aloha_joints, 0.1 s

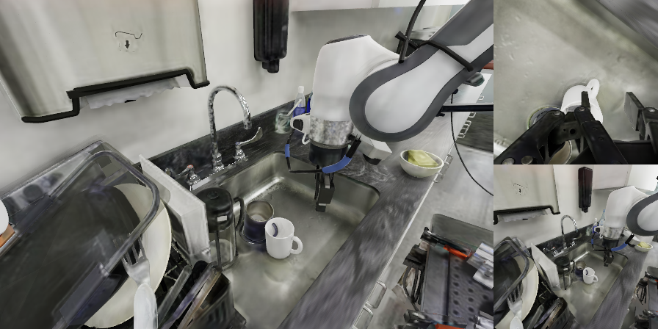R joints 15 -1 -5 -146 3 144 -19, 443 80 68, -3 3 -100, -43 90 4, 40. Camera 313 523 453, 52 -67 -53, -80 -60 -4
[0.254, -0.019, -0.084, -2.544, 0.046, 2.511, -0.335, 0.45]

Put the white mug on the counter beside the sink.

[0.283, 0.148, -0.061, -2.449, 0.012, 2.596, -0.307, 0.45]
